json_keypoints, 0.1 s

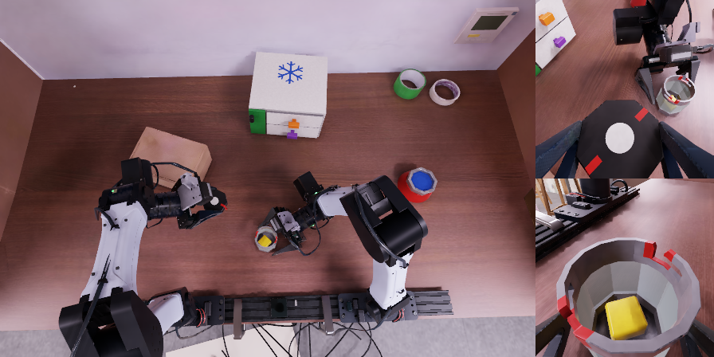R 181 28 25, -42 84 -35, 90 45 -1, 84. L 251 161 170, 22 -81 -55, -96 -27 0, 58. Camera 29 34 894, 36 -1 -93, -2 -100 0
{"right": {"points": [231.7, -72.8, 66.3, 134.7, 4.7, 25.1, 227.8, 51.0, 24.3]}, "left": {"points": [224.4, 257.9, 236.1, 213.9, 150.7, 170.4, 288.7, 171.7, 170.2]}}

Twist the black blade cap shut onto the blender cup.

{"right": {"points": [231.6, -72.8, 66.3, 136.7, 5.8, 24.9, 226.0, 50.1, 24.5]}, "left": {"points": [224.4, 257.9, 236.0, 222.7, 153.2, 170.3, 280.1, 169.2, 170.2]}}
